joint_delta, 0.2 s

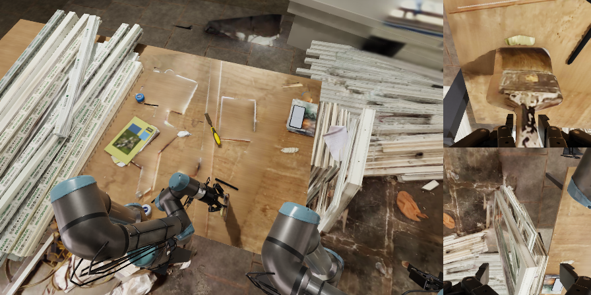R joints -16 -125 103 -59 -63 -108, 197 -595 522, 48 1 -88, -1 100 0, 88. L joints 46 -92 151 -182 -115 34, 303 84 211, 6 -64 -76, 100 9 1, 35. Camera 60 33 1358, 41 11 -90, 27 -96 0

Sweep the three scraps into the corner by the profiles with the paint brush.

L547483502548460573465
